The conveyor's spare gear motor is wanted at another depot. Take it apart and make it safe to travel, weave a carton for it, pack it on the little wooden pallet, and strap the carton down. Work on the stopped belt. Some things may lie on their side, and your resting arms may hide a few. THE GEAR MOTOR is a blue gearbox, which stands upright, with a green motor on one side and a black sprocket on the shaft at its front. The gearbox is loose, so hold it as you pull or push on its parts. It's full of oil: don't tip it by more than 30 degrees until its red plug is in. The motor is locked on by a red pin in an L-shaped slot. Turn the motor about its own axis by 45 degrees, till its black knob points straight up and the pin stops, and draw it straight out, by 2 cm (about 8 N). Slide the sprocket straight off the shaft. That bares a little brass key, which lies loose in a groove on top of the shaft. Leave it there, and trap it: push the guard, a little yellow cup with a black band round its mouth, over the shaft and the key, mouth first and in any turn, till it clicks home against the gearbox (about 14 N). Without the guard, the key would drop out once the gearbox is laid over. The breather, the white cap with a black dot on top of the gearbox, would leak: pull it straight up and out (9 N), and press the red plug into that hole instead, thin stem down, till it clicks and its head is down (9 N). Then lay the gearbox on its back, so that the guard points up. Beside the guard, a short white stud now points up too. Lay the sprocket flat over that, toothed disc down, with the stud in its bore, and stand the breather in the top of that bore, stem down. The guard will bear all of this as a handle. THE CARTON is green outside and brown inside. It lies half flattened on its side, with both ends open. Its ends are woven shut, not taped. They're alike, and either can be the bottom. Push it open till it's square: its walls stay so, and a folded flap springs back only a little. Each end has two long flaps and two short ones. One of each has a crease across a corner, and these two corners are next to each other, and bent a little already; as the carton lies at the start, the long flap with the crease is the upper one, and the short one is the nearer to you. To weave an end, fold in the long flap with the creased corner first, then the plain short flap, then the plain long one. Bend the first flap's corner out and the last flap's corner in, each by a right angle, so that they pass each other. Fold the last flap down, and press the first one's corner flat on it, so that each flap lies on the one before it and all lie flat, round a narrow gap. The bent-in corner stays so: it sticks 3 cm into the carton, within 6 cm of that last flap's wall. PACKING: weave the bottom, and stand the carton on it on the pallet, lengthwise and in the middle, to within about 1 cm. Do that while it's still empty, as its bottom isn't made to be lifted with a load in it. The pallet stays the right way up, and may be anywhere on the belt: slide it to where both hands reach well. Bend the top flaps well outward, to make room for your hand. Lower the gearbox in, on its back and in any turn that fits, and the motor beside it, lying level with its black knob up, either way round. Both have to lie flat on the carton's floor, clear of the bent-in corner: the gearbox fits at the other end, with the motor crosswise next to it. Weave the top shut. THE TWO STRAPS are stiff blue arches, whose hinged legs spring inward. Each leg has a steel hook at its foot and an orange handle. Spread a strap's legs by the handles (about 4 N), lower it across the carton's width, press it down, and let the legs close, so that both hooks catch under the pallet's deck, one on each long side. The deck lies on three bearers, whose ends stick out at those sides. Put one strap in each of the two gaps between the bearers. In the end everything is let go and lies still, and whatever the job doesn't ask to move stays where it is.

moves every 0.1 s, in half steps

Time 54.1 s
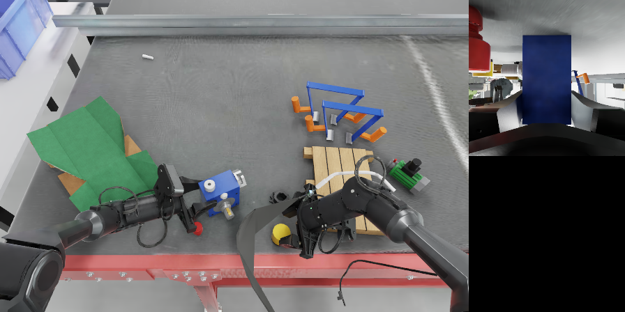C555 R529672316451587508518501598056 L486671339586532541457500590054

R498504502
R498504500
hold
hold
R498524502
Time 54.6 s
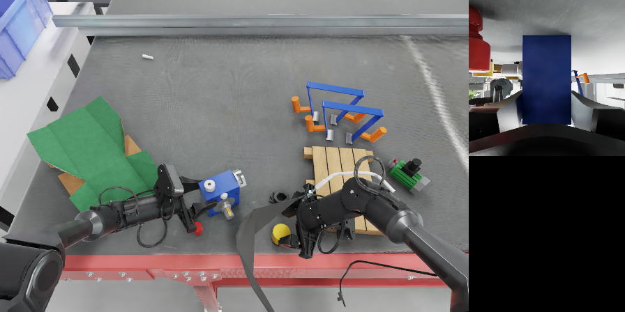C555 R529672316450586508518501598056 L486671339586532541457500590054

R496546502
R496558502
R496556504
R496542504
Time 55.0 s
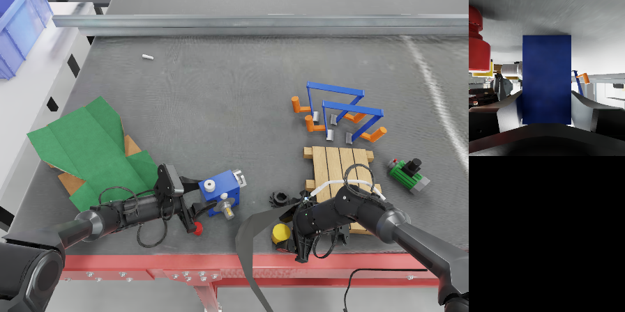C555 R529681317451587508518501598056 L486671339586532541457500590054

R496530504
R496518502
R498512500
R500506498500498500495
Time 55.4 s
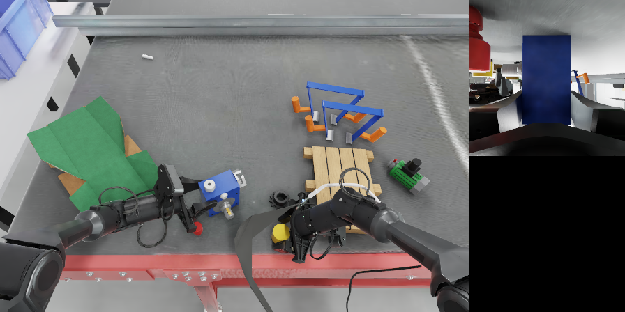C555 R528684318450586509519500598055 L486671339586532541457500590054

R500502498500498500495
hold
hold
hold
hold
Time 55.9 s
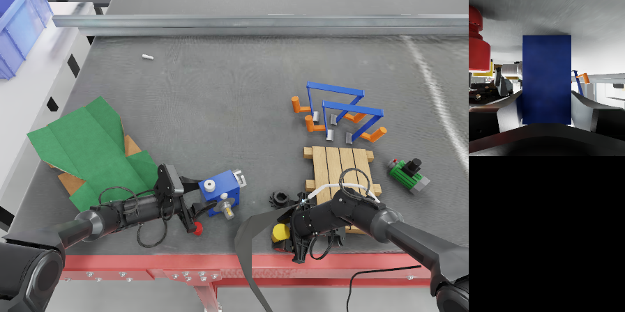C555 R528684318450586509518500598051 L486671339586532541457500590054

R500500496500500500460
R500500496500500500460
R500500498500500500460
R500500498500500500460
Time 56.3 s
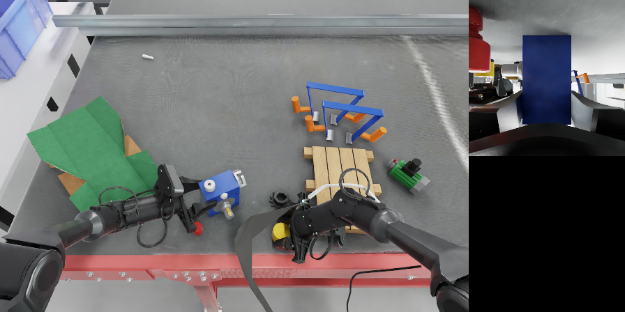C555 R528684318450586509518500598042 L486671339586532541457500590054

R500500498500500500460
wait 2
R496470498504496500490
R492436497508492501490
R476406494524478506490
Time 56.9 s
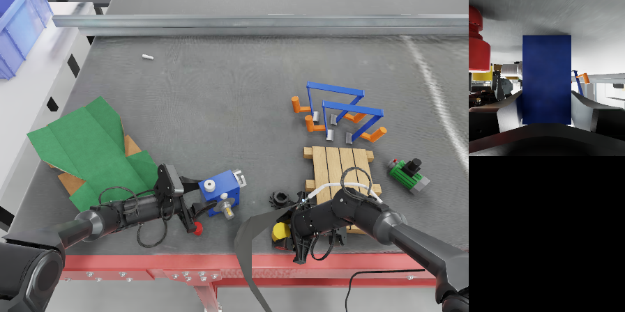C555 R528682317450586510516498599042 L486671339586532541457500590054

R460386495542464509490
R446386494557450510490
R438390494567444510490
R436398496576442509490
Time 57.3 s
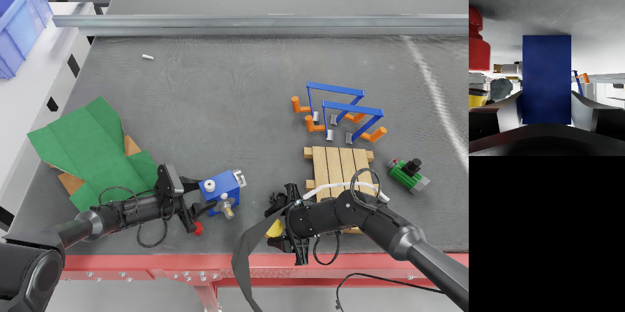C555 R519665313442580517488471595042 L486671339586532541457500590054

R434400500582444507490
R431406508588448508490
R431412514592452506490
R435430520592454502490
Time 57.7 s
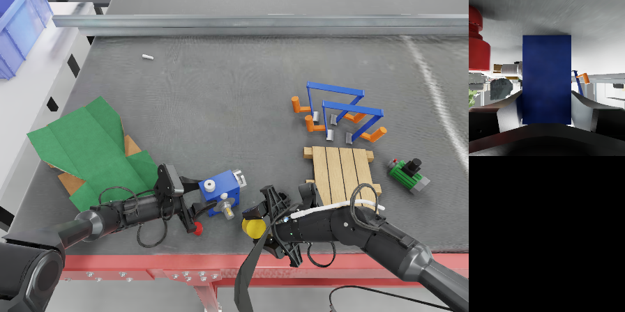C555 R508655311432569526460436565042 L486671339586532541457500590054

R436444522592456498490
R444472530593462488490
R447492537595468482490
R459522545596476470490
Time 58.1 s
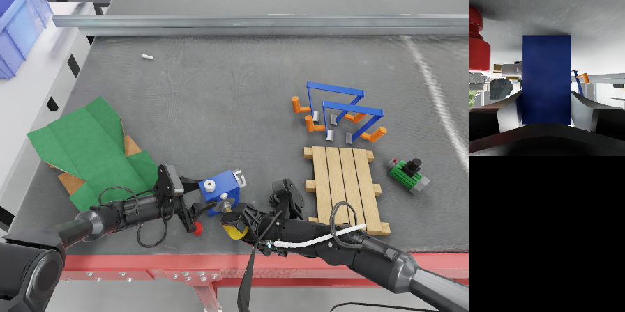C555 R500654310428560534445420523042 L486671339586532541457500590054

R469540548597482462490
R487554549597490456490
R499558548599494454490
R515556545591496452490
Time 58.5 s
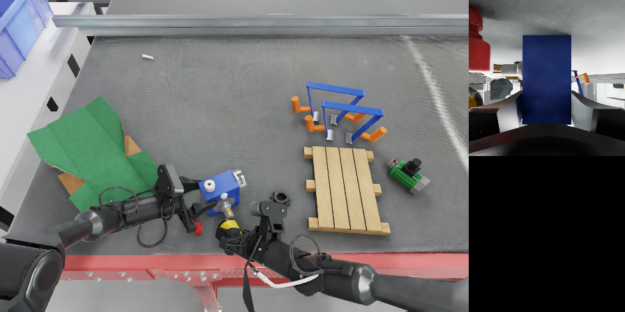C555 R499671313439559554423440478042 L486671339586532541457500590054

R523548544583496453490
R517534543569494460490
R509526545558496470490
R493504542541496487490
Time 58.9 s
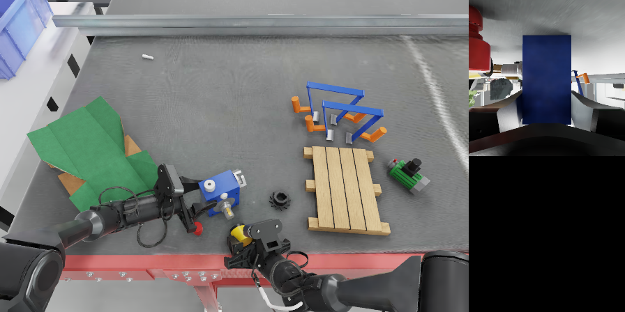C555 R505684317453557567412471463042 L486671339586532541457500590054

R480484537530494500490
R476474527522494505490
R479474521518496507490
R481472519516498507490
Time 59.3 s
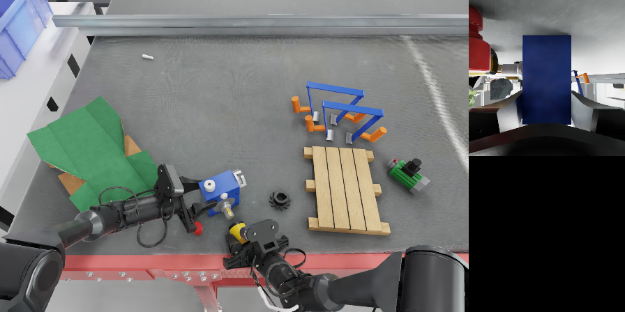C555 R504685319452554569412475459042 L486671339586532541457500590054

R483472519514498507490
R483472517514498507490
R483472517514498507490
R485474515512498507490
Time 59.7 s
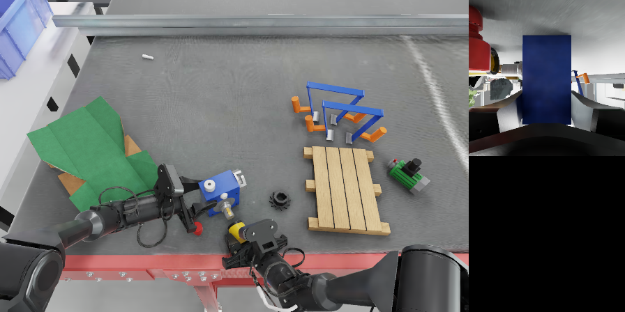C555 R503685319452554569412476458042 L486671339586532541457500590054

R489474513510500507490
R491476511507500509490
R493480510508502507490
R496486506504502504490
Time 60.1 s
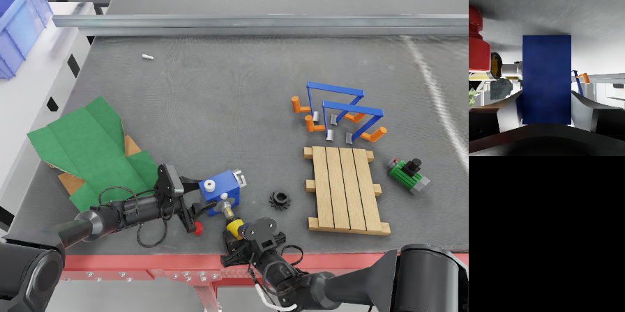C555 R502683321450550571413475457042 L486671339586532541457500590054

R498492504
hold
hold
hold
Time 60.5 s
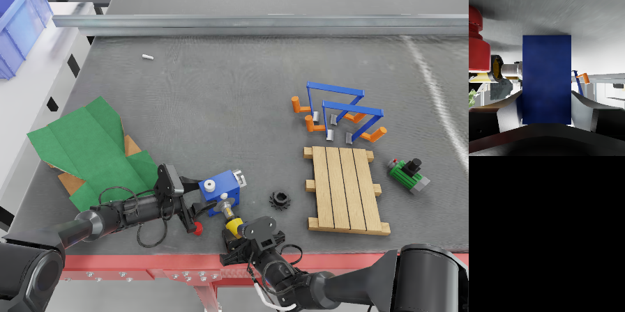C555 R502682321450549571413475457042 L486671339586532541457500590054

R498498506
R493498514
R488496523
R488500525
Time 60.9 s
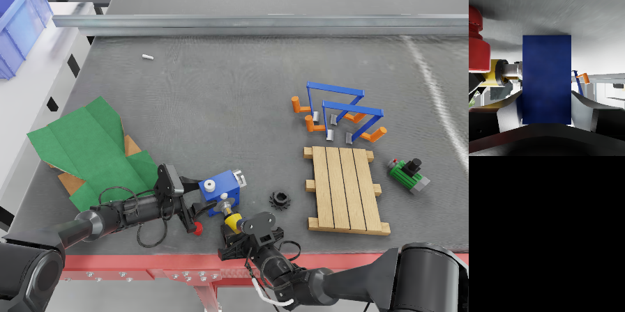C555 R501681323451548573413473459042 L486671339586532541457500590054

R484504525
R484506525500496498490
R484506525
R484504525
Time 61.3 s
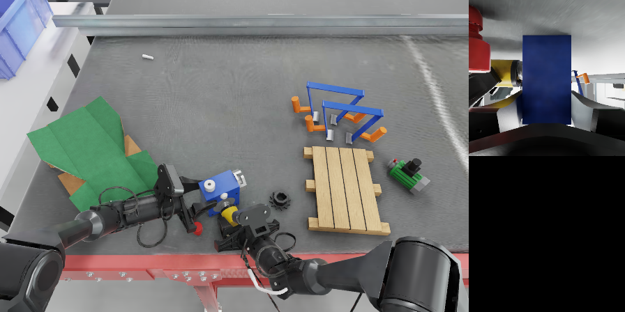C555 R498681328451548573413474458042 L486671339586532541457500590054

R486486531504500502490 L507514484498506504490
R489466541509506509490 L514528469493510510490
R495448548517508513490 L517542459491514511490
R496430556523510516490 L519554449487516513490
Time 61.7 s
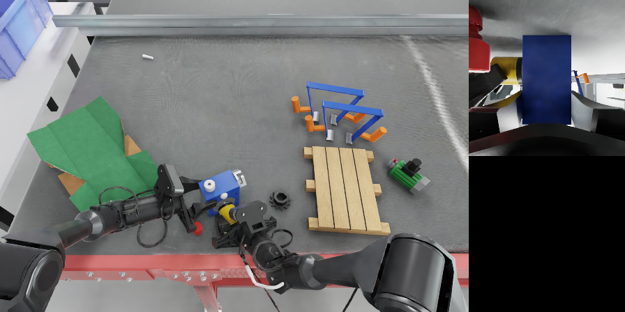C555 R497682330450549572413474457042 L486671339586532541457500590054

R498418564527514520490 L522558445487518515490
R500406568531516522490 L522564441485518515490
R500406564529516522490 L522562443485518515490
R502408560529514522490 L518562445485516515490
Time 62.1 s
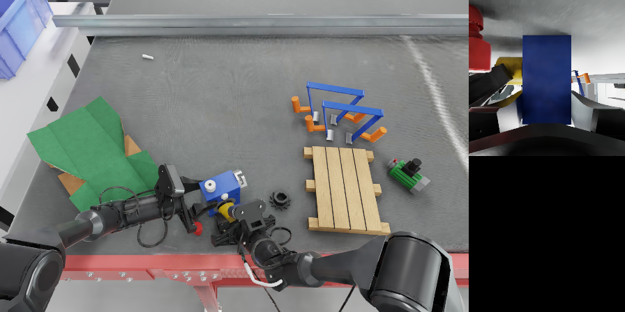C555 R497682331451549572413475458042 L486671339586532540458500591054

R502410560529514522490 L518564445485516515490
R502410560529514522490 L518566445485516515490
R501436542519510515490 L513550457487512511490
R500462524511506509490 L508534470491508507490
R501480512506504504490 L505522480494504506490
R500498500500500500490 L503512490496502502490
R505502490498500500490 L500504496498500500490
R507506482498500500490 L498498502500498498490
R507506484 L498498502
